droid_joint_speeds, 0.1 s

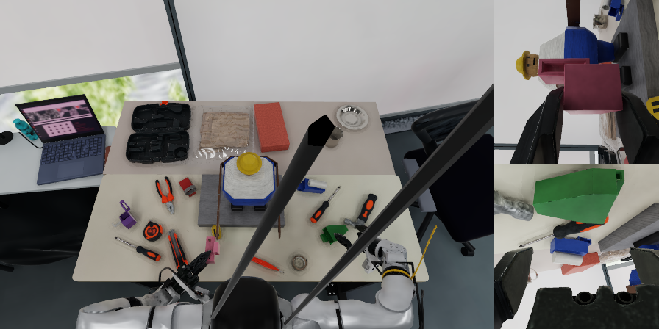R joints -55 -106 92 14 -89 -3 -48, 254 -325 88, 61 39 -69, -37 91 19, 81. L joints 10 101 -56 -43 44 15 58, 173 108 137, 69 -72 0, 1 1 -100, 32. Camera -2 0 981, 49 -1 -87, -1 -100 0

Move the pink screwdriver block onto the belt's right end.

[0.00, 0.00, 0.00, 0.00, 0.00, 0.00, 0.00, 0.00, -0.03, 0.00, 0.00, 0.02, -0.02, -0.02, -0.01, 1.00]
